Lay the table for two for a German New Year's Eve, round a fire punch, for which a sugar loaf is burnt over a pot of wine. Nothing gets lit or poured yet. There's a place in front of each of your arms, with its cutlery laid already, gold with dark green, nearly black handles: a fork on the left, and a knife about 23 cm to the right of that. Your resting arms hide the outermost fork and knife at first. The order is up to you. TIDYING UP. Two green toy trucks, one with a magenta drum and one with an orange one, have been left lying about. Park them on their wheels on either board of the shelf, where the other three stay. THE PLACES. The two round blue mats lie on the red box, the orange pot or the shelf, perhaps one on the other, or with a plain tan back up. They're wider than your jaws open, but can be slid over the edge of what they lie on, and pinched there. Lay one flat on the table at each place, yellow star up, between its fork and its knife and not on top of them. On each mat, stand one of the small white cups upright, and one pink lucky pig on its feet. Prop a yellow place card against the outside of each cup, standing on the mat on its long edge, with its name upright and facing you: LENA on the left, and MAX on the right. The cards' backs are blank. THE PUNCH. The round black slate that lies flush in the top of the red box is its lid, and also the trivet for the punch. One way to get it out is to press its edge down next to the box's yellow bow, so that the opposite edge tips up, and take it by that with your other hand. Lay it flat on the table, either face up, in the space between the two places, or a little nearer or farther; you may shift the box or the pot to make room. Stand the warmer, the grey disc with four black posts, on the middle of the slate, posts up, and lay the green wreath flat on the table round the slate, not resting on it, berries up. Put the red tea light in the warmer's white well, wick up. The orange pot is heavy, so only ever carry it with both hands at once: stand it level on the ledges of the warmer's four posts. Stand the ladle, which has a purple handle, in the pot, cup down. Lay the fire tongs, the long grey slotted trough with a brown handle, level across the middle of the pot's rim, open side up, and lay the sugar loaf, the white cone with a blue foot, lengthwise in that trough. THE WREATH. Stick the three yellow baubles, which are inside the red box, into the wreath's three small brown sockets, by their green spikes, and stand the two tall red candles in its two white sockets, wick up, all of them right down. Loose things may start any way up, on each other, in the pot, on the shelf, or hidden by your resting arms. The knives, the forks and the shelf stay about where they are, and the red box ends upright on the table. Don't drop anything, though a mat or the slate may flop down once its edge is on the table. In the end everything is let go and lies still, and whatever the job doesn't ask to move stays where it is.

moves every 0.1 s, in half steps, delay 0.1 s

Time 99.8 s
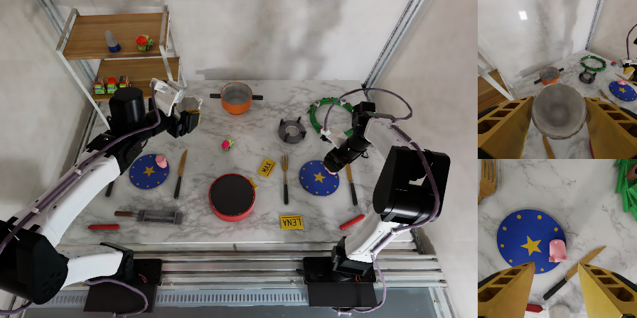C560 R582700361491599513578499563055 L470644374561531573576502435061

L653606487499536504500
L654600484499536502500
L653598481501536502500
L653592481501538502500
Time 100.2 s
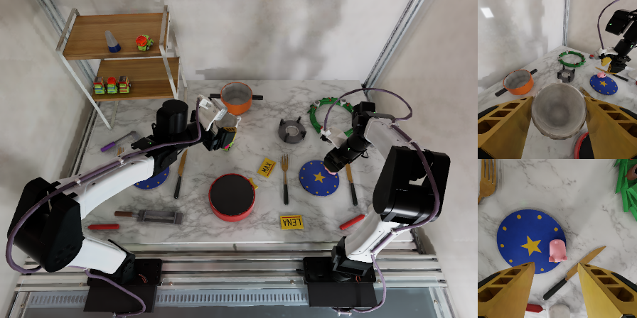C560 R582700361491599513578499563055 L499660369576534555558501419061

L657584482504538501500
L663570482507542498500
L667564477507544496500
L666572472507546496500
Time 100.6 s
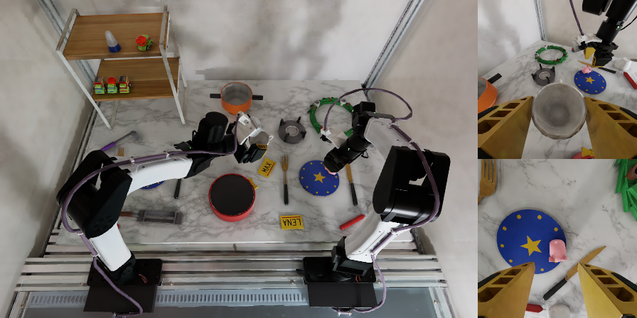C560 R582700361491599513578499563055 L525672366585535539541502409061

L612556480505534497500
L556542485502522499500
L515526492500512500500
L506518502500508500500
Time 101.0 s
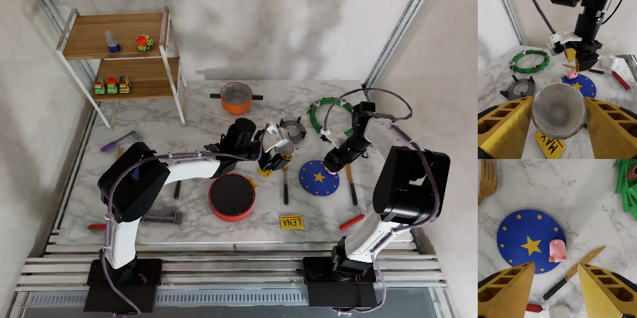C560 R582700361491599513578499563055 L539677362590534529529503404061

L506520502500506500500
L503520503
L503524503
L499526504
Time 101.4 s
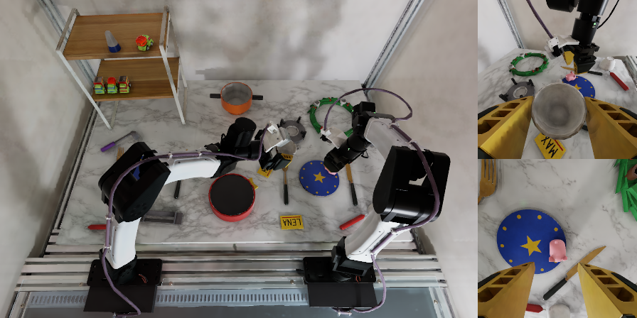C560 R582700361491599513578499563055 L539677362591532527527503404061

L497518503
L497506503
hold
hold
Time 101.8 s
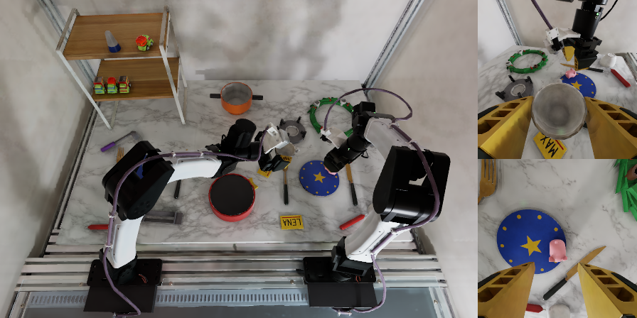C560 R582700361491599513578499563055 L539680362591533526527503404061

L535516493499508502500
L570532487499516502500
L582538484499520502500
L573546471497520503500
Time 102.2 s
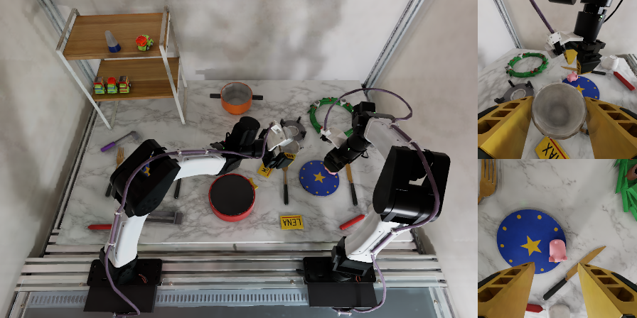C560 R582700361491599513578499563055 L544681365592532524524504403061

L557538462496518505500
L547528468496516505500
L539522474496512505500
L534526476496512507500
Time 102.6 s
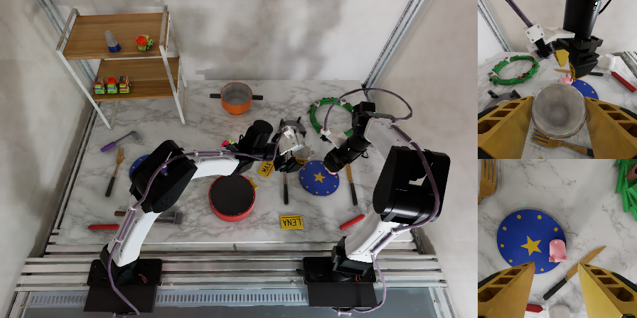C560 R582700361491599513578499563055 L553684363594530518517505402061

L530534475493510509500
L527540472491510510500
L523540471491510510500
L523538471491510510500
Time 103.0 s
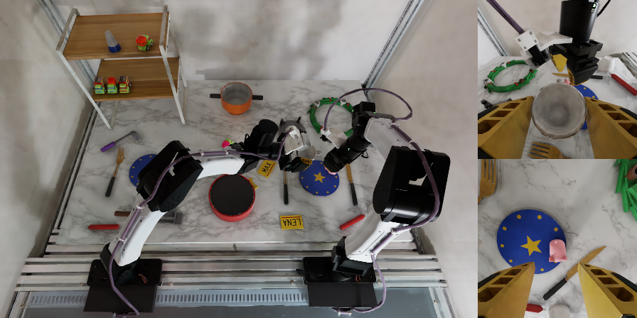C560 R582700361491599513578499563055 L558685363595529515513506401061

L520534473493508510500
L520532473493508510500
L520534473493508510500
L520534473491508510500
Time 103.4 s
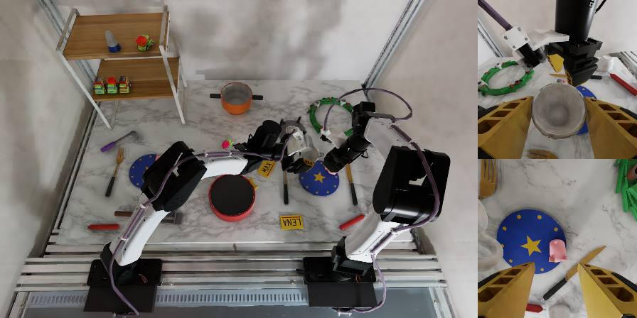C560 R582700361491599513578499563055 L560686362595529512511507401061

L520536473491508510500
L518538472490508512500
L520536473491508510500
L518536472491508510500
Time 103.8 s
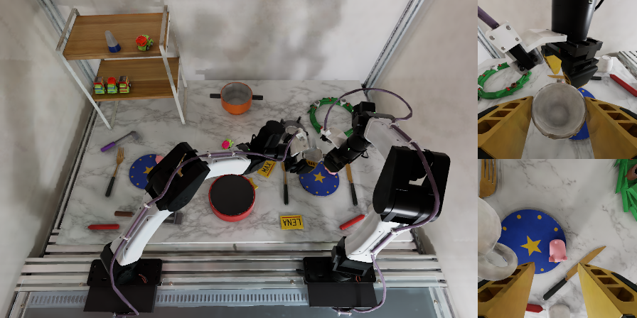C560 R582700361491599513578499563055 L563687362595529510509507401061

L518536472493508510500
L518538472492508512500
L518536472492508512500
L518536472491508510500
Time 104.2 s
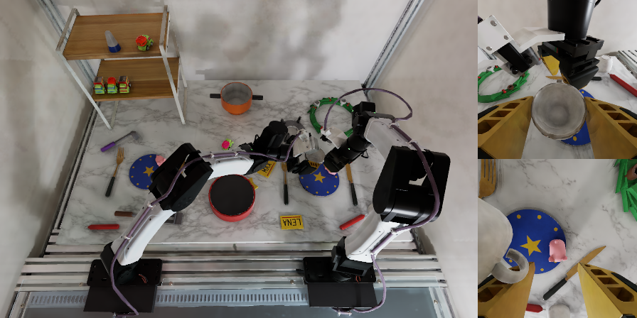C560 R582700361491599513578499563055 L565688362595529508507507400061

L519534468491508510500
L522534467491508510500
L522532465491510510500
L524532461491510510500
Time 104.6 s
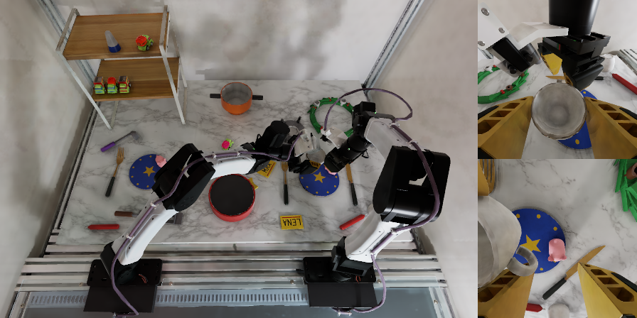C560 R583700361491599512578499563055 L566689363595529508506507400061

L524532459491512510500
L525532457493512509500
R494500500 L527534458493512509500
R491500502 L527536456493512509500
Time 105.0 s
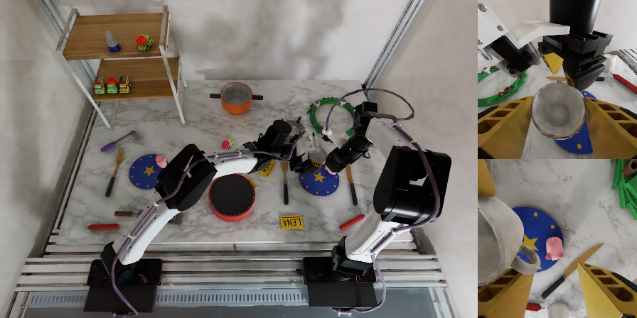C560 R584700361493599513578498562055 L568690363595529506505507400061

R489500501 L530546454491512510500
R485500500 L530554452491510510500
R484500498500498506500 L526564453493510509500
R482500497498500508500 L524570453493508509500
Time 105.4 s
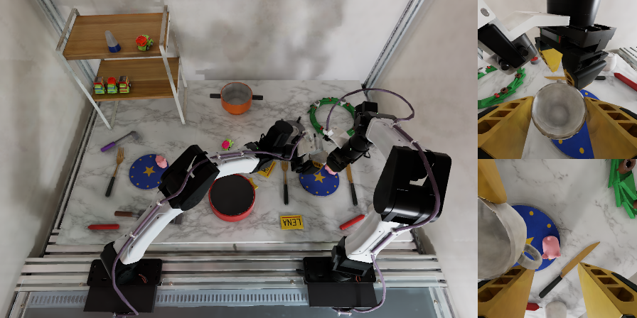C560 R585700362494599514579496562055 L569693363595530505503506400061

R487500496 L521564454494508507500
R497502495 L521552456496508505500
R509502496 L520528460498508501500
R518502495498502493500 L518514468498506499500
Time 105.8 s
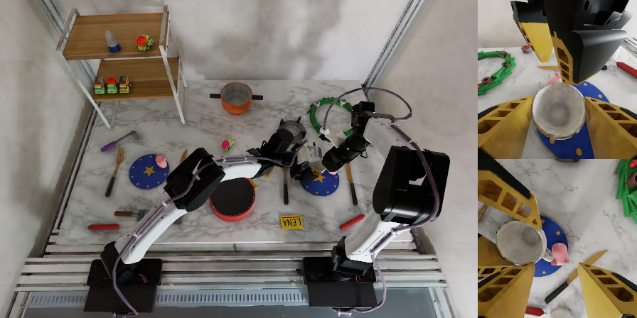C560 R580700362487598514578501563055 L570702360594533502501504400061

R518502495498502491500 L510510480
R518502497498502491500 L507512483
R516502496498502491500 L505514483
R514502496498502493500 L505516483
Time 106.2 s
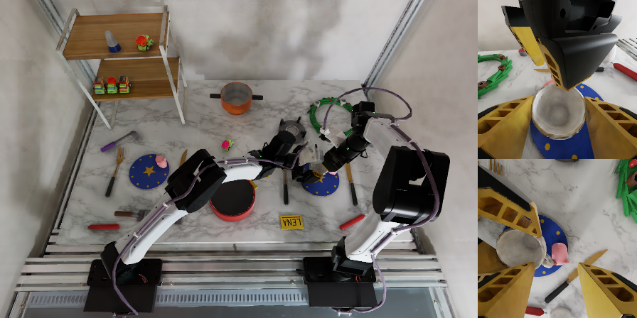C560 R581700362489598513578500563055 L571701359595532502500505400061

R509502496 L505516483
R505502497 L504514485
L503510490
L499506496
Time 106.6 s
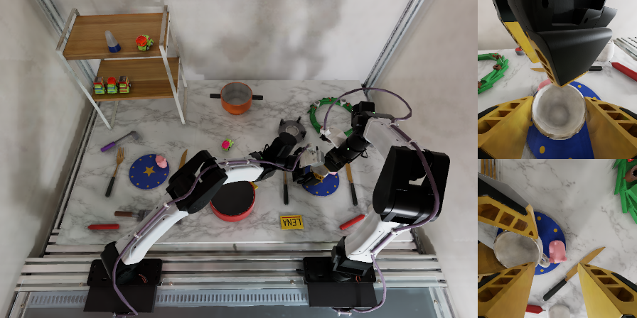C560 R582700362491599513578499563055 L572703357595532500499504400061

L498504501
L497502503
L498504501
L498504501
L498502501
L498502501
L498504501
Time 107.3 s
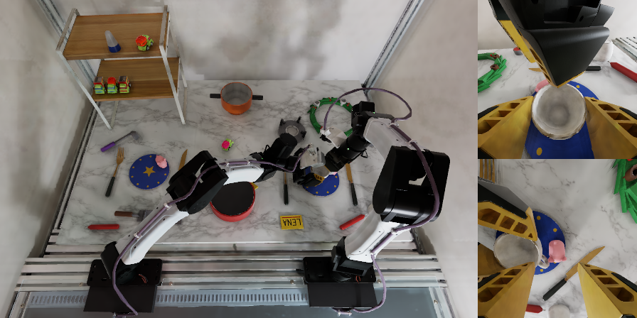C560 R582700362491599513578499563055 L573703357595533500499504400061

L498504501
L498502501
L498502501
L498502499499500502520
L498502499499500502520
L492486498502500501513
L486470498
